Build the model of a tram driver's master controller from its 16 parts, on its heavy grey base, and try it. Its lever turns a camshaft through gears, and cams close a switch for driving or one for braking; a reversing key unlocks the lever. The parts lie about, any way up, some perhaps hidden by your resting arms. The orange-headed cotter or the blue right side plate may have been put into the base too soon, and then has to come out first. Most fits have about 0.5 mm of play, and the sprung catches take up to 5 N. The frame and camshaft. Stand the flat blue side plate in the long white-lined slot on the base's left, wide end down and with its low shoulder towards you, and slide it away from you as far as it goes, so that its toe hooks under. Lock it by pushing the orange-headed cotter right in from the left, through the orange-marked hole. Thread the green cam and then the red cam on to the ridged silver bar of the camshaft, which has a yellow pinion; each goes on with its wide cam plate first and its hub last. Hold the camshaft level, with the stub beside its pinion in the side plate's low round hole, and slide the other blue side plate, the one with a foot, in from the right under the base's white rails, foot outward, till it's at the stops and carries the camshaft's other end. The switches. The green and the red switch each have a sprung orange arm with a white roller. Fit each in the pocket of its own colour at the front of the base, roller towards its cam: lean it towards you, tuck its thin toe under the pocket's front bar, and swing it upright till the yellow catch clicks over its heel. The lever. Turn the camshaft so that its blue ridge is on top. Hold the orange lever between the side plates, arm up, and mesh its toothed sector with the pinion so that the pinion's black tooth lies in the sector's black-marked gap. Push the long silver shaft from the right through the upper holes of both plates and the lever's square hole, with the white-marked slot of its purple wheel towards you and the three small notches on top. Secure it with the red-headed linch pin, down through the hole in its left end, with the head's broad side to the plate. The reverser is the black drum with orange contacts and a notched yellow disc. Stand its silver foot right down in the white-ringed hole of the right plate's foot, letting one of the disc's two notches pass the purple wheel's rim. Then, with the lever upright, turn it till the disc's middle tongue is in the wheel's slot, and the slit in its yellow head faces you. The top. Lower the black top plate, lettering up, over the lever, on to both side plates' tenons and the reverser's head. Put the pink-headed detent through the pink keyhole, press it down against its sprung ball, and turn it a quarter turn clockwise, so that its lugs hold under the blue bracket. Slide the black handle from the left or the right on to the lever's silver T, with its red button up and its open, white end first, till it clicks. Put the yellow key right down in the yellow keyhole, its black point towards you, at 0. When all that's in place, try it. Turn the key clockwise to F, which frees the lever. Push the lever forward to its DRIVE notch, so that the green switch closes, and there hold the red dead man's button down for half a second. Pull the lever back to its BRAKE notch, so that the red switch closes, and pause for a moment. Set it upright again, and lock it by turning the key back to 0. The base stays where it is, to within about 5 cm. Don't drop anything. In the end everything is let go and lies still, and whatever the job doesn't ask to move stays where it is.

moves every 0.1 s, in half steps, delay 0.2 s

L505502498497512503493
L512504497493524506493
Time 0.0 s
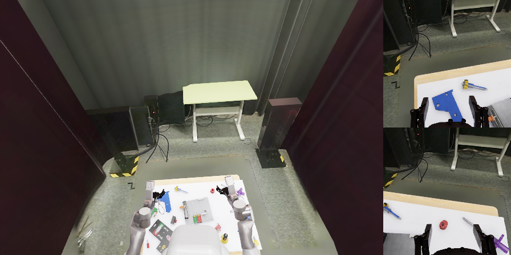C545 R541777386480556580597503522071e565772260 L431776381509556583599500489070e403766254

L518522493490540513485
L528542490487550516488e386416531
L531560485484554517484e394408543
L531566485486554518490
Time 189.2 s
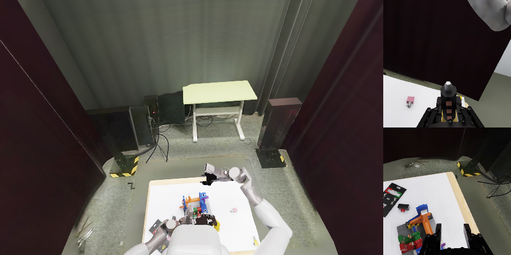C545 R505760389425562524524491597038e596740307 L523787337599501516516467407023e399763273

L440454583474466480490
L443454582475466478490e507508468
L442456584475466478490e515512470
L444454585473466477490
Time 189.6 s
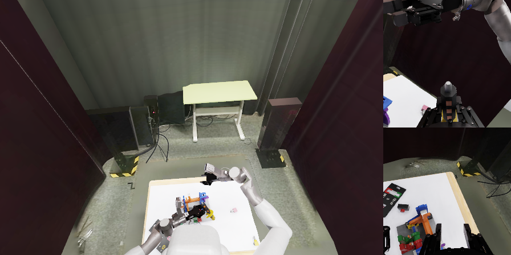C545 R505760389425562525524491597038e596740307 L510779354591493540531447421023e398763267

L445456585475466478490
L448456584475464478490
L452458586473464477490
L454458587474464475490
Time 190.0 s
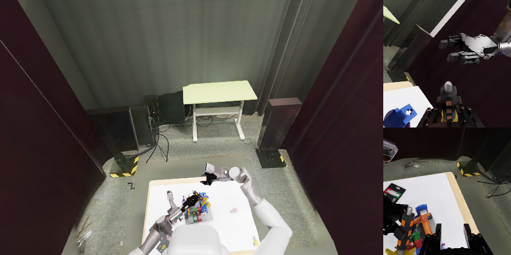C545 R505760389425562525524491597038e596740307 L499772371577492563539428443023e401765263

L461462585474464475490
L469464582474466475490
L489470565482472481490
L503476547489478486490e565518517
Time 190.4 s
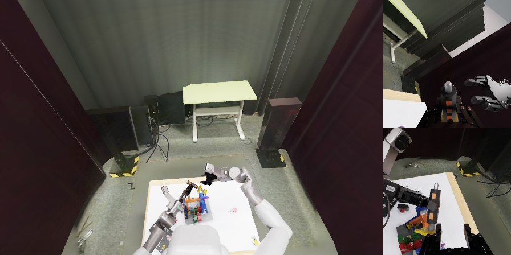C545 R505760389425562525524491597038e596740307 L490768388557498582538412471023e410769263

L507488523493490491490e543510508
L502488510498498495490
L496492505
L498492504
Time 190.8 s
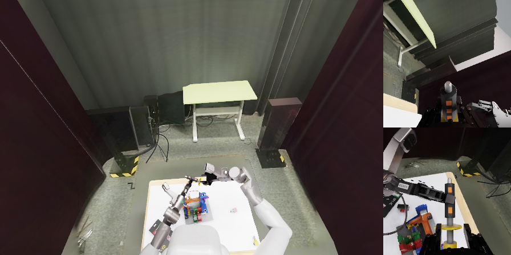C545 R505760389425562525524491597038e596740307 L490765395547501589534408483023e420772266

L498492504
L499492502
L499494502
L500494500
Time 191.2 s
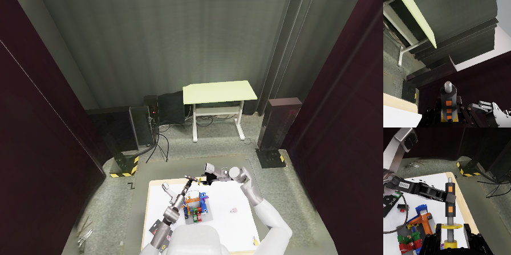C545 R505760389425562525524491597038e596740307 L490765396547501588534407483023e420772266

hold
hold
hold
hold
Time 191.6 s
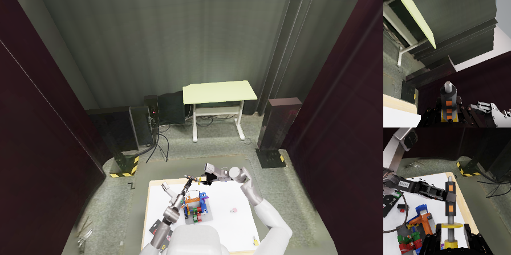C545 R505760389425562525524491597038e596740307 L490765396547500588534407483023e420772266

R483514504503500499500
R471524507505502498500
R473524501
R478522499
R481520505
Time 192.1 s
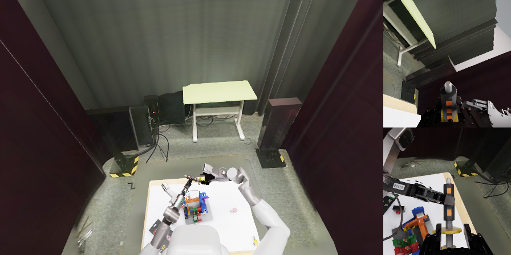C545 R502762390426562527525488596038e594742308 L490764396547500588534407483023e420772266

R479520504503498499500
R483516504
R488512502
R490512502
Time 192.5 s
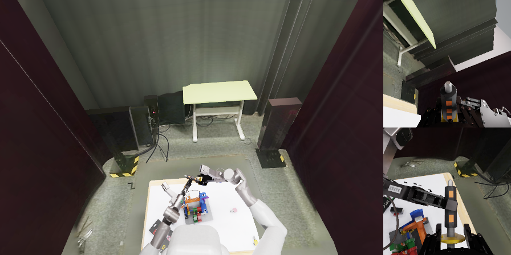C545 R498765392426561528525487596038e592743309 L490764396547500588534407483023e420772266

R488512502
R487512501
R488510502
R493506501500500500462
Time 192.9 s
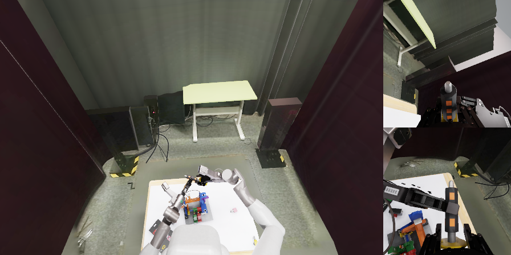C545 R496767392426561528525487596038e590744309 L490764396547500588534407483023e420772266

R497504501500500500462
R500502500500500500475
R500502500500500500478
R500502500500500500478
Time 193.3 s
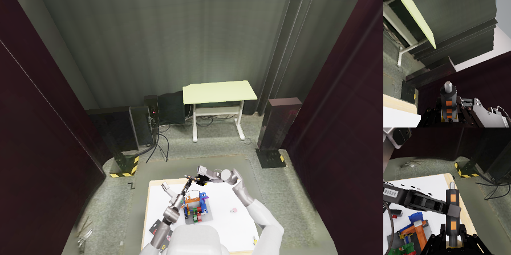C545 R494768392426561527525487596023e589745310 L489764396547500589534407483023e420772266

R502502501500500500478
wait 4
L500500500502500501514
L500500500502500501508
L500500500500500500507
hold
hold
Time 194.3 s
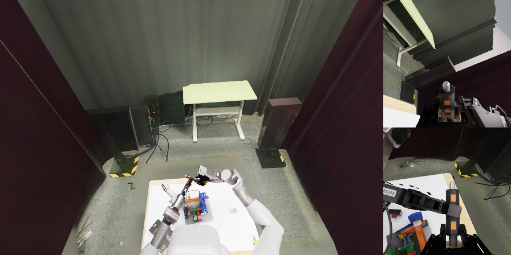C545 R495768393426561527525487596023e589745310 L490764396547500588533407482031e420772266

hold
L492502488
L487500475
L479500463
L473500456
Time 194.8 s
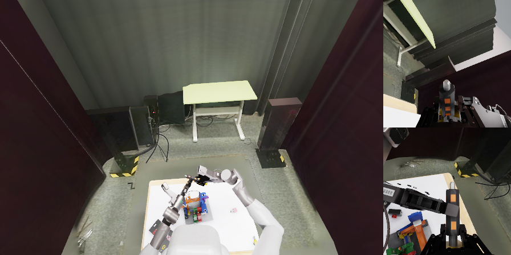C545 R495768393426561527525487596023e589745310 L489764394547500588534408482031e419772265

L474506449500502500500
L477508447499504502500
R512500492 L490522432502516505500
R524500484501498498490 L500532419503528508500
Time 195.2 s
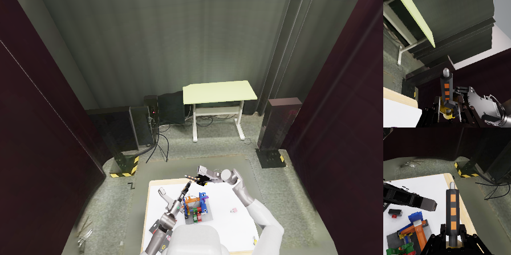C545 R495768392426561527525487596023e590744310 L485765385548500588534408482031e413770257

R531514474513490484490 L504554410503536512500
R529522469523482473490 L509558408505540513500
R527534457529474463490 L511568409504542515500
R531536459535470454490 L514570412504544517500
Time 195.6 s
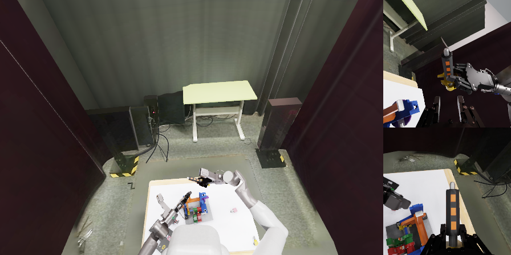C545 R499770389429565528519480596023e594743307 L486770369565500576533410471031e401764249

R528538456539466451490 L517572416504544517500e465476506
R525536457538466453490 L518570418506544516500e476484516
R524540456538466453490 L518574423505542513500
R523540458539466451490 L519578426504542515500
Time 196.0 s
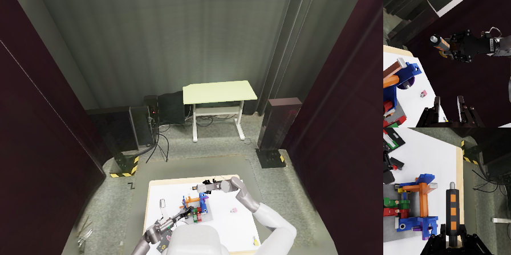C545 R506777381446577533489454588023e601737305 L490783350586505551531415456031e391758249

R518542458537466451490 L521582431504544515500
R516542459536466452490 L522582435507544514500
R513544460538464453490 L523586447506538511500
R513548460536464452490 L524588454504536511500
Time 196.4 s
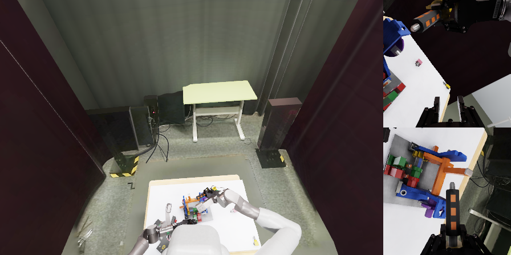C545 R511786374466582546452443566023e604733304 L494799334597512523523420444031e389757256

R511550459536466452490 L520574474503526508500
R509550460536466452490 L514558493502516505500
R502556460534466452490 L509530500501506503500
R501560463534466452490 L504510502
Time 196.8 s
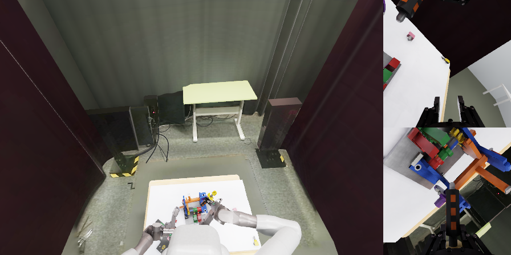C545 R515794368481576563420451535023e604733304 L498815326598518501515423438031e393760265

R497568466534466452490
R496572470534468452490
R485574478529472458490
R480572487524476465490
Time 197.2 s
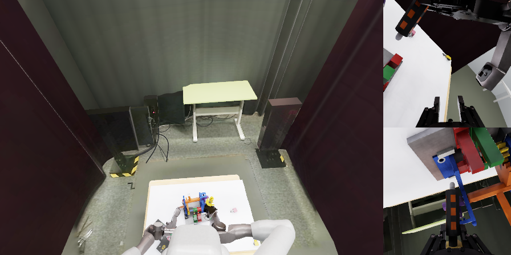C545 R515804363489561579403477504023e599738306 L499817326598519500514424437031e395761267

R481556498514484478490
R487546505506492487490e477532488
R492520508502496494490e490520487
R498510499
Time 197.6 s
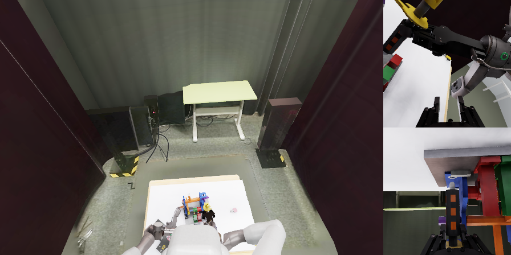C545 R512816362489551585401499488023e592745308 L499817326598519500514424437031e395761267

hold
hold
R495504511
R493506521
R494502524
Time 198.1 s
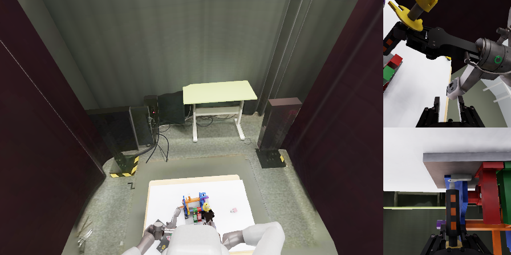C545 R512818363489551585401500487023e591747306 L499817326598519500514424437031e395761267

R496502520
R497506516500498500490e502508490
R498506514e504510486
R504512506
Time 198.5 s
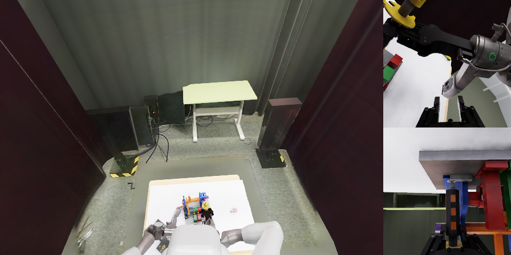C545 R511819366488551585401500487023e590747307 L499817326598519500514424437031e395761267

R503516503
R501512503
R501508503
R502508501
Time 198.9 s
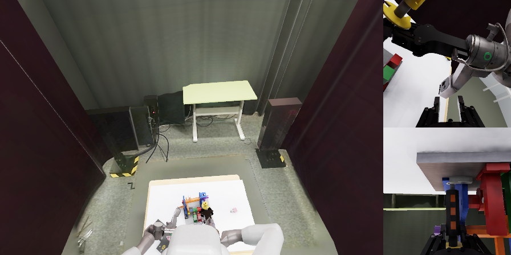C545 R510820367488551585401500486023e590749305 L499817326598519500514424437031e395761267

R502508501
R502508501
R503508499
R503508499
R503508499
R503508499
R503508499
R503508499
R503508499
R503508499
R503508499
R503498499
R503486499
R503484493
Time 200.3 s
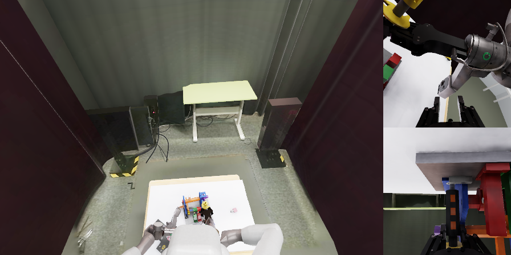C545 R510820367488551585401500486023e590749305 L499817326598519500514424437031e395761267

R502488490
R504494486
R503498484e510508478
R503498484e510510476
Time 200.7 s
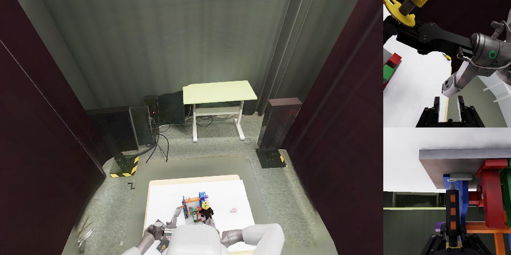C545 R511818366488551585401500486023e591748305 L499817326598519500514424437031e395761267

R504500482
R503500488
R501500494
hold
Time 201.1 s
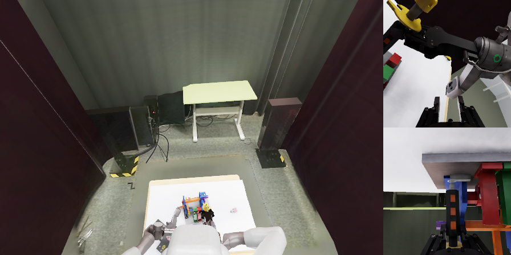C545 R512818363488551585401500486023e592749302 L499817326598519500514424437031e395761267

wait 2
R500500500494500499490
R499500502487502499490
R499494508493502501490
R499492508
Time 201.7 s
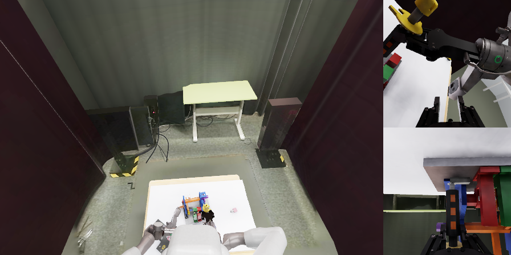C545 R512819362489554583401500487023e593749302 L499817326598519500514424437031e395761267

hold
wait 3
R496500514
R495504522
R496504524
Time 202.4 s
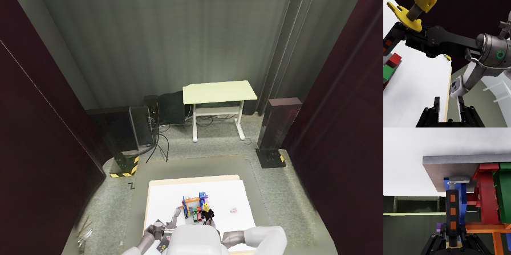C545 R512818363489556582401499487023e593748302 L499817326598519500514424437031e395761267

R497506516
R496508514
R497508512
R499510508e497512488
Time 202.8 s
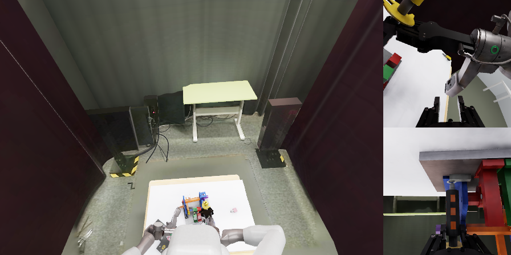C545 R511819367489556582401499487023e592749303 L499817326598519500514424437031e395761267

R498514504e496514485
R500518496
R500510496
R499504497
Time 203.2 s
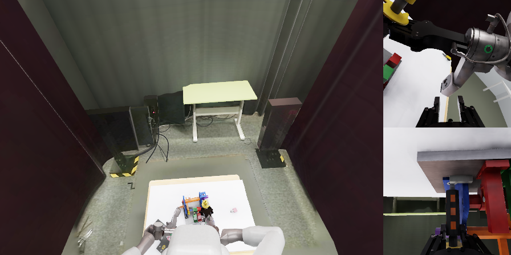C545 R511821368489555583401499487023e591750302 L499817326598519500514424437031e395761267

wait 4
R499506497
R499510497
R499514497
R499514497
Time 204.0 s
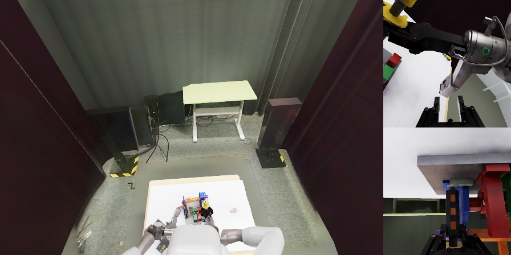C545 R511822368489555583401499488023e590751302 L499817326598519500514424437031e395761267

R499510497
R499504497
hold
hold
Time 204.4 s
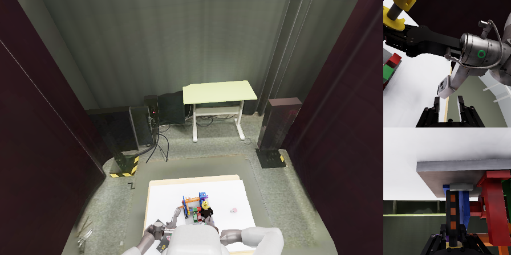C545 R511824368489555583401499488023e590751301 L499817326598519500514424437031e395761267

R499502497498484499490
R498502499498470499490
R499500497501456498490
R499500497501448498490
R501500498500444500490
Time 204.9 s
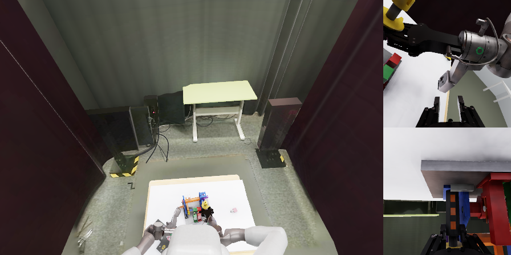C545 R510824368478556580404499474023e594747302 L499817326598519500514424437031e395761267

R501500498498444499490
R501500498499446497490
R501500498501446498490
R503500499500456500490
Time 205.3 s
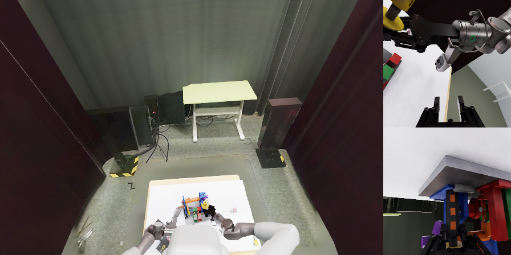C545 R510824368449556565421499438023e603737302 L499817326598519500514424437031e395761267

R503500499500464500490
R503500499500480500490
hold
hold
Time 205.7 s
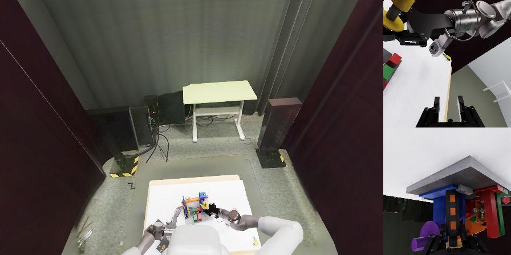C545 R510824367432555548442500418023e605732304 L499817326598519500514424437031e395761267

hold
R501502498500500500514
R500502500500500500511
R500502500500500500510
R501498503
